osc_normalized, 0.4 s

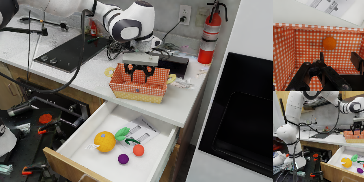R 619 201 290, -3 4 -100, -98 19 4, 62. Camera 555 -570 836, 5 78 -62, 100 -7 0

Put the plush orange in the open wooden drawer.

[0.003, 0.005, -0.342, -0.005, 0.008, 0.008, -0.31]
